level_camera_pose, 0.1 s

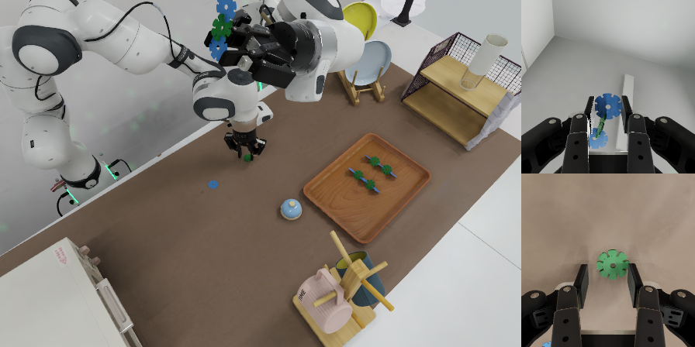R -55 939 698, 0 100 -1, 97 0 -26, 41. L -52 272 374, -66 -44 -61, 57 25 -79, 32. Camera 957, 0 83 55, 100 1 0
R486735425500600499597500474041 L487568344434456439557525421032

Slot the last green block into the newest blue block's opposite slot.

R488735425500600500597500474041 L488569343433457439556526421000
